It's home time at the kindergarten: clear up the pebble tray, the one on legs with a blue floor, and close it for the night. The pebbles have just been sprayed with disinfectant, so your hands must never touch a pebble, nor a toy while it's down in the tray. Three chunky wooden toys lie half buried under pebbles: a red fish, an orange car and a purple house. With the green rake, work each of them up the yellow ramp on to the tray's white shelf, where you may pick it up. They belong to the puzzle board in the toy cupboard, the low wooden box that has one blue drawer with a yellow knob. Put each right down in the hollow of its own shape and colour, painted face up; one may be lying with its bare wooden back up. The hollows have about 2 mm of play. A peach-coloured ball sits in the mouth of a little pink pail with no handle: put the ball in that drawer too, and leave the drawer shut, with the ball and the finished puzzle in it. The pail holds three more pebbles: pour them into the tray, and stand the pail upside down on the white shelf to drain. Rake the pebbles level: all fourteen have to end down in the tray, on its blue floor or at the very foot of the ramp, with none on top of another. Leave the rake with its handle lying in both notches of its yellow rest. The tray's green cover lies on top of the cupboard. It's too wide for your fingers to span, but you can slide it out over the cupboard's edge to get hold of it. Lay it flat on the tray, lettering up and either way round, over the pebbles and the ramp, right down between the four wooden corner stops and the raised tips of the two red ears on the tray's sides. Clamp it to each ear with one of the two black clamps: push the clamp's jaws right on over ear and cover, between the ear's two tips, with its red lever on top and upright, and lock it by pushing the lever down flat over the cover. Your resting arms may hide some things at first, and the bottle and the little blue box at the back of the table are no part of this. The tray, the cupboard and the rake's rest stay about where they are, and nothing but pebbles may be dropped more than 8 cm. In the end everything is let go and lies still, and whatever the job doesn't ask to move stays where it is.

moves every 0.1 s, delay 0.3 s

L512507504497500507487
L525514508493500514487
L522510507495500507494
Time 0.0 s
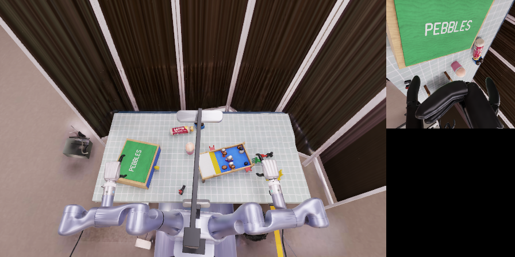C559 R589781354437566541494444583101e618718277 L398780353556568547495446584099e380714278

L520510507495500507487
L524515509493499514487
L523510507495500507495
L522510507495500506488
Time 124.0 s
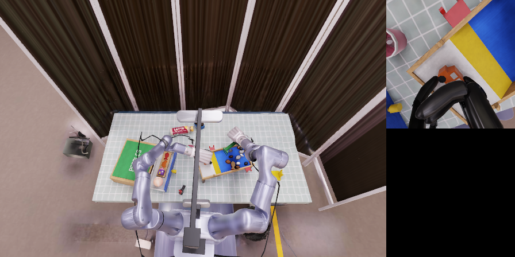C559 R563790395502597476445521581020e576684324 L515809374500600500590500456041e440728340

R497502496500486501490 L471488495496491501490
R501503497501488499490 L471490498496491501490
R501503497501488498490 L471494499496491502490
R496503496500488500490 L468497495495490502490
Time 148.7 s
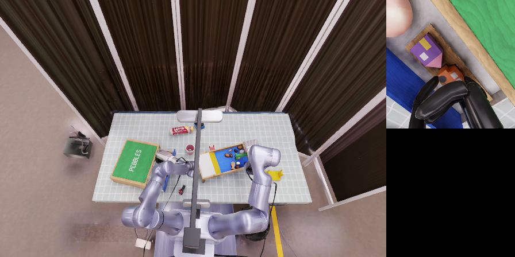C559 R583790375488598482495518598021e567679324 L445827375500600500440500580041e463739334

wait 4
L500501501
L500502501
L500502500
L500503500
L500502500
hold
hold
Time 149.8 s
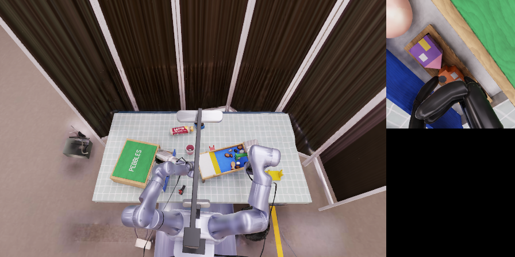C559 R583790375488598482495518598021e567679324 L445827375500600501440499580041e463739334

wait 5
L500501500500500500520
L500500500500500500520
L500501500500500500517
L500500500500500500506
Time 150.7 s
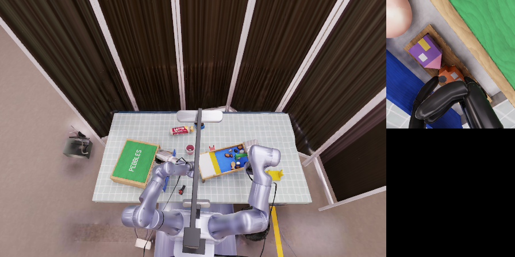C559 R583790375488598482495518598021e567679324 L445827375499600501440499580041e463740333

hold
hold
hold
R503504489502505500490 L500485500
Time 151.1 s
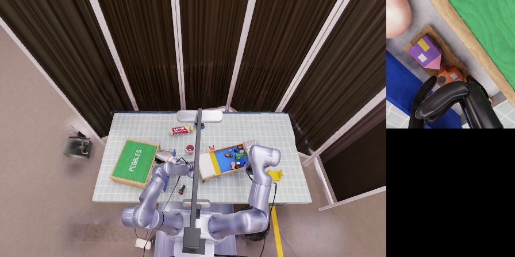C559 R583790375488598482495518598021e567679324 L445828375499600501440499580049e463739334

R505508477503509500490 L500470500
R504510476502508500490 L499469503
R503511483502507500490 L499471503501503500500
R504514485502507501490 L498470501500506499500
R502518488500504500490 L495469504501509499500
R501518495 L495474504501512498500
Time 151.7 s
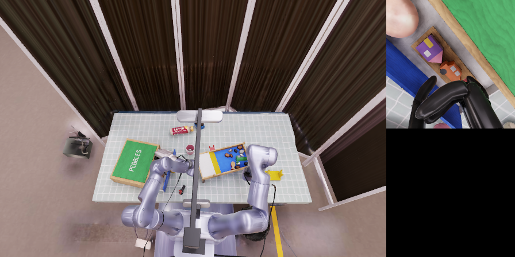C559 R585793368486598487505514599021e565683327 L445819374500600500441500580049e460731337

R498514499 L493479503500515498500e482467505
R497511499 L492480504501516498500e482467503
R493509499 L492481504501518498496
R489508499 L493483504501519498500
